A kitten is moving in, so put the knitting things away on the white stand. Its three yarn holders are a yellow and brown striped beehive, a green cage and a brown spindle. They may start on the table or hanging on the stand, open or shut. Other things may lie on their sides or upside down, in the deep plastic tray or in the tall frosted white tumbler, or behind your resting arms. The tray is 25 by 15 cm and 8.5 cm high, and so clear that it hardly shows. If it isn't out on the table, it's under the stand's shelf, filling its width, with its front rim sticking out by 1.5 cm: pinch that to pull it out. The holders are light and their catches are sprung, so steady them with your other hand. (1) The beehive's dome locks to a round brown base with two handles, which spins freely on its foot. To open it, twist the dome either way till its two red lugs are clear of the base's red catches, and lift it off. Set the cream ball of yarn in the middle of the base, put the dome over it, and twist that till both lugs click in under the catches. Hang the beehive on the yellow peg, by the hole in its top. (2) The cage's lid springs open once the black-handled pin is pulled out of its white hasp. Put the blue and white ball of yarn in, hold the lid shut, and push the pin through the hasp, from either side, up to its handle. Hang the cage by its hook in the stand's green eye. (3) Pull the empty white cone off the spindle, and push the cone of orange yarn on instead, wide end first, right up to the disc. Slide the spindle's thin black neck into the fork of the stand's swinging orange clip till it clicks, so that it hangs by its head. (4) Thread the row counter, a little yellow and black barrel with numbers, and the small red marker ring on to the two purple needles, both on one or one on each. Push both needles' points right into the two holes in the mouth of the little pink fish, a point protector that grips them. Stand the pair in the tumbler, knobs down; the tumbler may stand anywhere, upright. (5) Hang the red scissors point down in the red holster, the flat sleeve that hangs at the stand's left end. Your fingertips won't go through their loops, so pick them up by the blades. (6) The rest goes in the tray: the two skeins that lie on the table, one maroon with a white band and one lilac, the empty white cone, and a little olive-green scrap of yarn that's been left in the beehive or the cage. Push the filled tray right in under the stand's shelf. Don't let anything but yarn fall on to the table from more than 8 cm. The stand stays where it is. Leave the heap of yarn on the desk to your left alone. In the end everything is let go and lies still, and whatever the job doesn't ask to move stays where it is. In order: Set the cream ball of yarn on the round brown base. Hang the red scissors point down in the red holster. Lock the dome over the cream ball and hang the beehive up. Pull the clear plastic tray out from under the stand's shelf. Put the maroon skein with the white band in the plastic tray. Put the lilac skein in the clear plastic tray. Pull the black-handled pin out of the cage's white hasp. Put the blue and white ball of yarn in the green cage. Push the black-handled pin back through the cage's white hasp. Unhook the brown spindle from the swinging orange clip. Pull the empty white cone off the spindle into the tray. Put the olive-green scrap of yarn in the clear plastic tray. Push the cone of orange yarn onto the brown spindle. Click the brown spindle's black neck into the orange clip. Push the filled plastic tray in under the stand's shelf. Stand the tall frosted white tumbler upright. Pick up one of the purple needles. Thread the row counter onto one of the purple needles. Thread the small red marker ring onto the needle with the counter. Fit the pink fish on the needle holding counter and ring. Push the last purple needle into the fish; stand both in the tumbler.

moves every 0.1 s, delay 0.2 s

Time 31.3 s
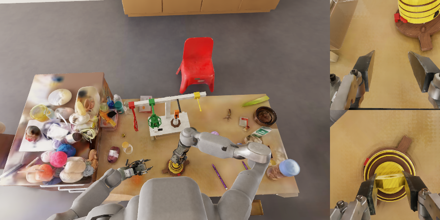C563 R518835320481594472418501558036e612738307 L480840323567563539530525408045e381753227

Re500489506 L520526484489498499500
R502500502 L514517490493499499500
L510515491493499499500
L509515492493498500500
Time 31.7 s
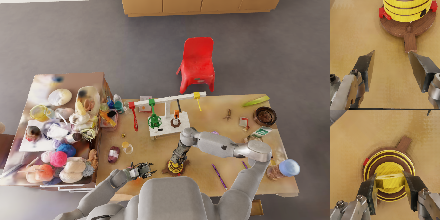C563 R518835321480594472418500558036e612736308 L486848317567567533532513406045e385759227

L510514492494499500500
L509511493496500500500
Re500492504 L506510496497499500500e508509498
Re500491504 L505508496497499500500e508508498
